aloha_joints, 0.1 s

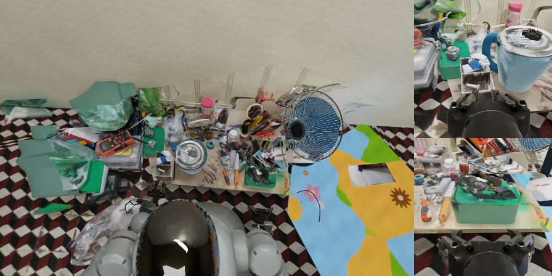R joints -119 71 38 109 25 4 3, 223 -360 63, 82 -8 -57, -10 -99 0, 97. L joints 105 -47 -16 -133 -37 21 -32, 314 200 175, 76 -10 -65, -14 -99 0, 26. Camera 71 -43 1368, 39 -1 -92, -2 -100 1
[1.827, -0.827, -0.272, -2.318, -0.652, 0.363, -0.559, 0.27, -2.080, 1.231, 0.662, 1.896, 0.428, 0.078, 0.058, 1.00]

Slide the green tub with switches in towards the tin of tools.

[1.827, -0.827, -0.272, -2.318, -0.652, 0.363, -0.559, 0.26, -2.100, 1.235, 0.664, 1.904, 0.425, 0.088, 0.058, 1.00]
